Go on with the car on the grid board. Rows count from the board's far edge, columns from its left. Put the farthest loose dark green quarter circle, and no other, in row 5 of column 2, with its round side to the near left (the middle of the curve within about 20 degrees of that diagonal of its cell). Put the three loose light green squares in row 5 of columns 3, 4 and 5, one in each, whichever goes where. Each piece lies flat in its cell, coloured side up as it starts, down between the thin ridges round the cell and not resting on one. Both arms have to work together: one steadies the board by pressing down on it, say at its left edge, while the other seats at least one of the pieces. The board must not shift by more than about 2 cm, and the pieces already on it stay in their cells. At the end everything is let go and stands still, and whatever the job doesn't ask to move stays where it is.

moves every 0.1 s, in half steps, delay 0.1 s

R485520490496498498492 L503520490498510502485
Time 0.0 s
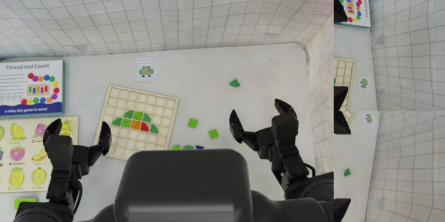C580 R557763301477559578596502527106e591692175 L449764290506558581600498495105e444694160

R468540478492498497492 L507542479496518502485
R457556471488496497485e526512521 L503556472496524504472e428490510
R455558471488494497488e531516528 L503556472496524504478e424492515
R455556473490492497492 L505554472493524505486
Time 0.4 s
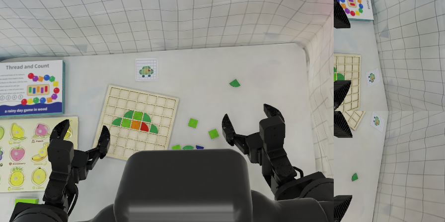C580 R551771297478563574596501528095e592694177 L450771287516559579598499482085e436693161

R459558473488494497489 L509550477494524503479
R461560473486496496492 L506548481496524504483
R462556477487496494494e507528529 L502548482496522504487
R466560480487494494489e512532538 L502546482496524504480
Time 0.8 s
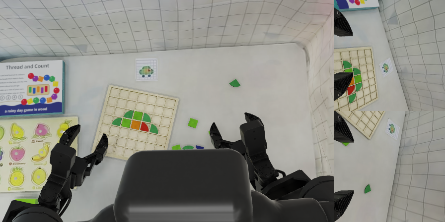C580 R543784292478571567595500531083e593699182 L452782282528563572593500463062e426694165

R468564480485490494491 L504544484496526504484
R472564481483492494493 L502542486496524504488
R483536492490496497500 L501524494498512502495
R490530499492496497491 L501528492496516502483
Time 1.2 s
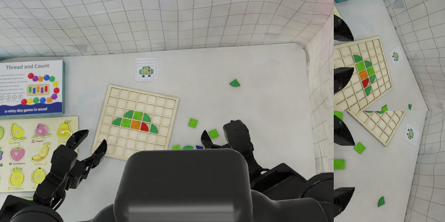C580 R538795288477578558593500536074e593705188 L452789279537565566587501450047e419695170

R493538495489496495491e504524533 L505536489496524504484
R492534497488496497493e508522533 L497534492496522504487
R496516502 L500528496496520502480
R500504502 L500526498498518504483
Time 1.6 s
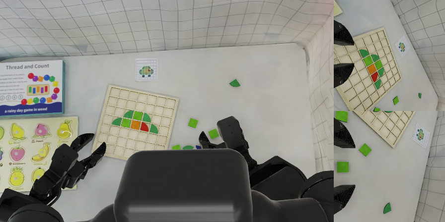C580 R537800288478582553592500538066e593708192 L453796277546568557578500437029e415697175

L500524498498516504487
L500520496498514502495
L498514498498510502500
L500514498498510502484
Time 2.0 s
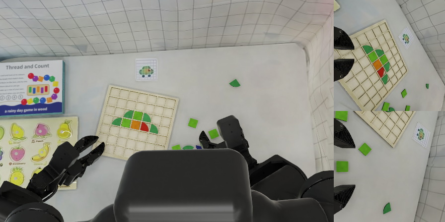C580 R537800288478582553592500538066e594709193 L453799277550569552572500430017e412699179

Re513500508 L500516498498512502484
Re515500510 L498516500498512502490
L498512500498508500500
L500506500
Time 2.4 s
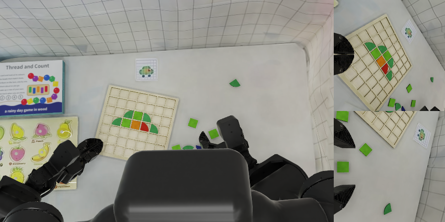C580 R537801288478582552592500539066e595709194 L454802277553570547567500425000e411700182

hold
hold
hold
hold
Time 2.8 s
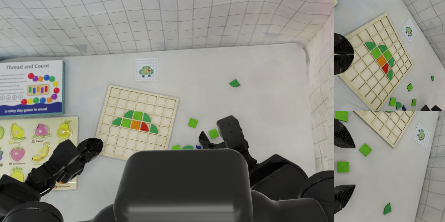C580 R537801288478582553592500538066e595709194 L454802277554570547566499425000e410700183

hold
hold
R500522502500500500466 L500518500
R502540504500500500466 L498532500
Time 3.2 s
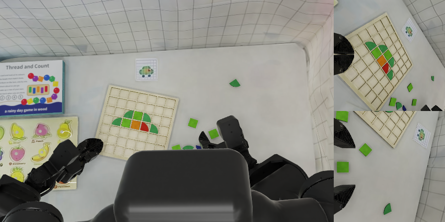C580 R537801288478582553592500538063e595709194 L454803277554570547566499425000e411701183

R502538502500500498474 L500530500
R500530502500500498491 L500524500
R498526500 L502522500
R500524500 L502522500
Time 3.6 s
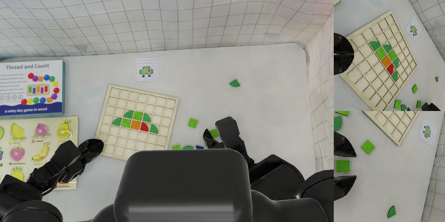C580 R537808288478582553592500538034e594711196 L453808276554570546566499425000e412703185

R500520500 L502516500
R500518500e507504513 L500514500
R498514500e509504513 L502512500
R500512500 L500510498
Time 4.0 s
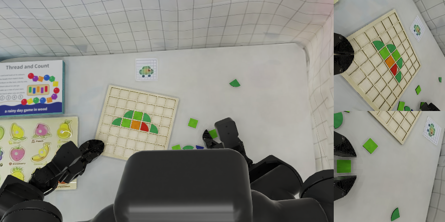C580 R537812288479582553592500538034e593712198 L453812276554571546566499425000e413705187

R500510500 L498508496
R500508498 L495508495
R500506498 L496508496
R500506496500500500481 L498506498
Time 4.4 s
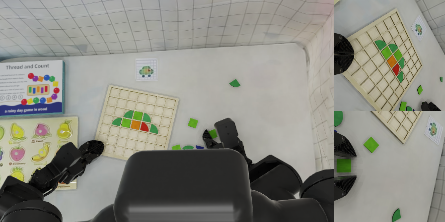C580 R537813288478582553592500538033e594712199 L453813276554570547566499425000e413706187

R500506496500500500481 L498506498
R502506496498500500485 L498506496
R505506495498500498494 L498506496
R505506495498500498494 L498506496
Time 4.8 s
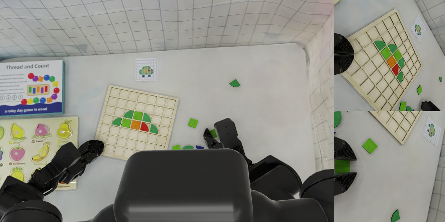C580 R536813289478581554592500538021e594712199 L453813276554570547566500425000e414706187

R505506495498500498494 L498506496
R505506495498500498504 L498506496
R507506495 L498506496
R505506495 L498504496
R505506495 L498504496
R505506495 L498506496
R505506495 L498506496
R505506495 L498504496
R505506495 L498504496
R505500495 L498506496
R505496495 L498506496
R496486496498490500500 L498504496
R488480499500480500500 L498504496
R464474502502470500500 L498506496
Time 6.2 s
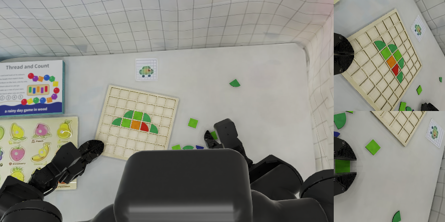C580 R537812287476582551591500542021e595712200 L453813276554570547566500425000e414706187

R442474499502464500500 L498506496
R427476501502464502500 L498504496
R423482501502468502500 L498504496
R437486503502476500500 L498506496
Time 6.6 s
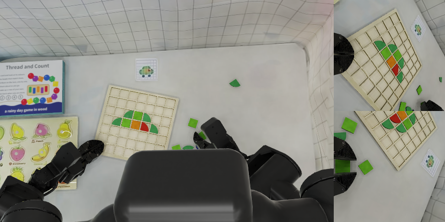C580 R524809286464582543577500564021e599714208 L453813276554570547566500425000e414706187

R436488500502476500500 L496506496
R428490499502474502500 L498504496
R426492499502474502500 L498504496
R426496499500474500500 L498506496
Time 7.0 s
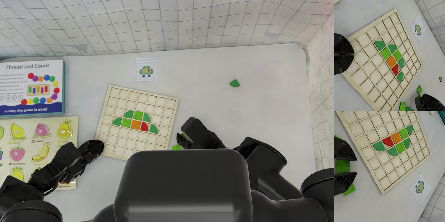C580 R512807286457582538566500575021e598717215 L453813276554570547566500425000e414706187

R422496499500474500500 L498506496
R423494501502474502500 L496504496
R428500499502472502500 L498504496
R434504500502474500500 L498506496
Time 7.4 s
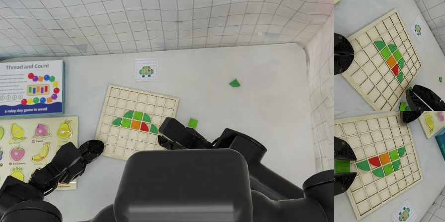C580 R496807285450582528549501587021e592721226 L453813276554570547566500425000e414706187

R441502501502478500500 L496506496
R464500502500486500500 L498504496
R474504501500486500500 L498504496
R472506501502482500500 L498506496
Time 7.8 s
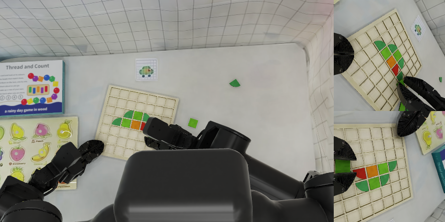C580 R489808284447582522539500592021e588723233 L453813276554570547566500425000e414706187

R470504500502484500500 L496506496
R474502501502486500500 L496504496
R478502501500488502500 L498504496
R486500502500492502500 L498506496
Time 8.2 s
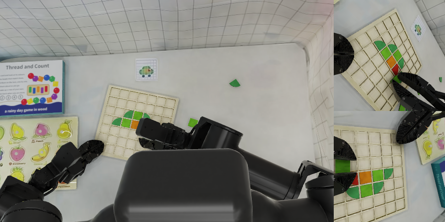C580 R484810284445582516528500596021e586724238 L453813276554570547566500425000e414706187

R488502503502492500500 L498506496
R486506498502488500500 L496504496
R486508500500488500500 L496504496
R490506503500492500500 L498506496
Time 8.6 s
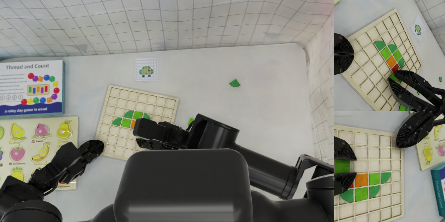C580 R482812284445582512522500598021e585724241 L453813276554570547566500425000e414706187

R492500503 L498506496
R496498500 L498504496
L498504496
L496506496
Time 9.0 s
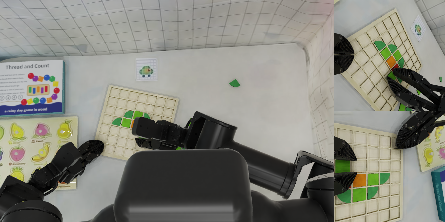C580 R481812284444582511520500598021e584724243 L453813276554570547566500425000e414706187

L496506496
L498504496
L499504494
L496506496
R498500500500500502514 L496506496
R498500500500500502509 L498504496
R502502500500500500506 L499504494
L498506496
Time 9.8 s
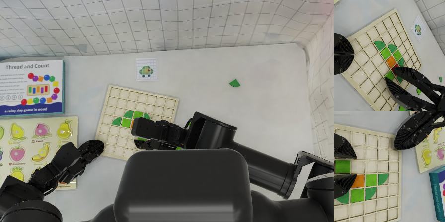C580 R480811284444582511520500598029e584724243 L453813276554570547566500425000e414706187

L496506496
L497506494
R500498500500500500480 L499504494
R500496500500500500480 L498504496
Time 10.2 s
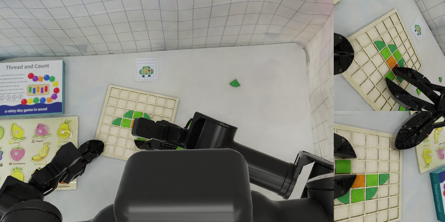C580 R481812284444582511520500598027e585724243 L453813276554570547566500425000e414706187

R500498502500500500485 L498506496
R500498500500500500495 L496506496
R498502500 L497506494
R500506502 L499504494
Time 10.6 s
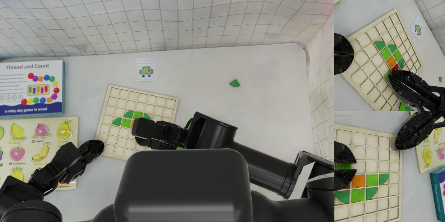C580 R481812284444582511520500598010e585724243 L453813276554570547566500425000e414706187

R500506500 L498504496
R502506500 L496506496
R502504500 L496506496
R502504500 L498506496
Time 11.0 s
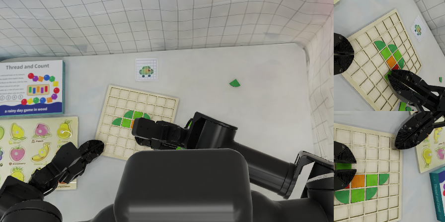C580 R481812284443582511520500598010e585724243 L453813276554570547566500425000e414706187

R502504498 L499504494
R504504498 L497504494
R504504500 L496506496
R502504500 L498506496
R502504498 L498504496
R504504500 L499504494
R506504499 L496506496
R508504499 L496506496
R508504499 L498504496
R504502498 L499504494
R504502498 L496506496
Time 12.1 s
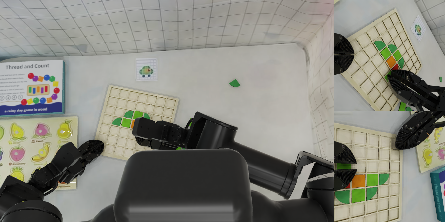C580 R481812284443582511520500598010e585724243 L453813276554570547566500425000e414706187

R504502498 L496506496
R504502498 L499504494
R504502498 L499504494
R504504498 L498506496
R504504498 L498506496
R504486498 L497506494
R504470498 L497504494
R502470500500510500500 L498504496
R500476500502520502500 L498506496
R511484491500532502500 L498506496
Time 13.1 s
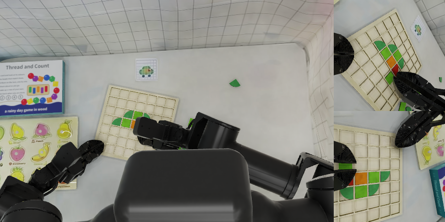C580 R483809284446583515524499597010e586723240 L453813276554570547566500425000e414706187

R520486488498538504500 L499504494
R528488485498540504508 L499504494
R534490486500540502508 L496506496
R538492482498540502512 L496506496
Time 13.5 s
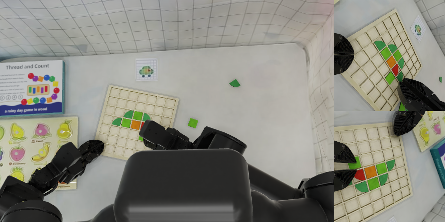C580 R489807283451582529549498587013e586723226 L453813276554570547566500425000e414706187

R543494481498540504508 L498506496
R544496483500542504510 L499504494
R542498483500540502507 L499504494
R524498487498524502505e500488466 L498506496
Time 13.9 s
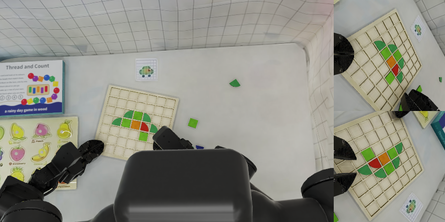C580 R498807280461582542572499570024e585720211 L453813276554570547566500425000e414706187

R519498492498522502507e501490476 L496506496
R524498501502526500506 L499506494
R521500492502526502505 L499504494
R517504492500524502500 L496504496
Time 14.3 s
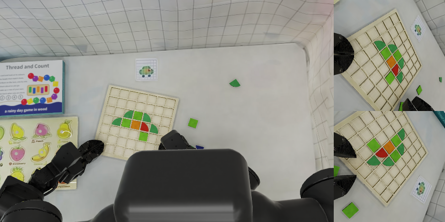C580 R504807278470582549584499554032e584718203 L453813276554570547566500425000e414706187

R515504496500522502500e496494485 L496506496
R510502497500520502500e499496494 L498506496
R510504497500518502500 L499506494
R506506497500520502500 L497504494
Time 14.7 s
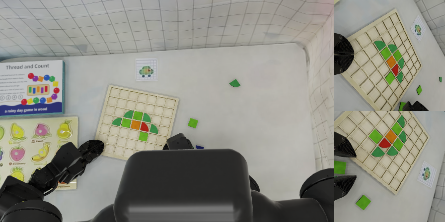C580 R507808277477582552591499542033e582716199 L453813276554570547566500425000e414706187

R508508499500522500500 L496504496
R502504500500514502500e494502501 L498506496
Re507504509 L499506494
R497496508 L499504494
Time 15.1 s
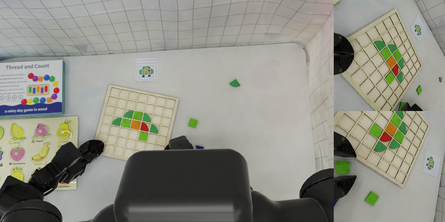C580 R509810276482582554595500532033e580716197 L453813276554570547566500425000e414706187

R495496505 L498504496
R496496504 L496506496
R496496504 L497506494
R498496504 L499506494
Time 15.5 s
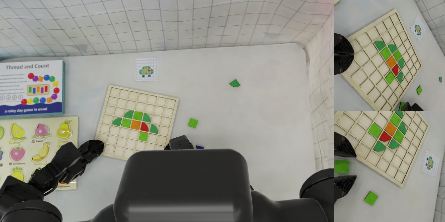C580 R509810277482582554595500532033e581716198 L453813276554570547566500425000e414706187

R498498504 L498504496
L498504496
L497506494
L497506494
